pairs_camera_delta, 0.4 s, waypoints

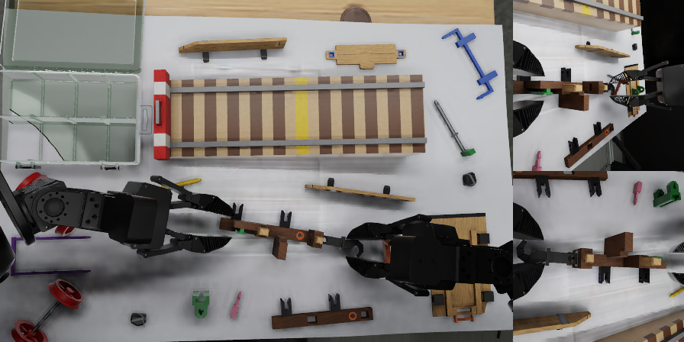R 151 116 669, -58 6 81, 8 -99 13, 25. L -49 77 640, 81 18 56, -17 98 -8, 28. Camera 699, 9 -7 -99

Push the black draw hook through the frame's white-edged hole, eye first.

R: position x=-15 y=-4 z=-1 rotation rx=+0.2 ry=-0.5 rz=-0.4 grip=-25 | L: position x=+0 y=+0 z=+0 rotation rx=+0.1 ry=+0.0 rz=+0.0 grip=+1
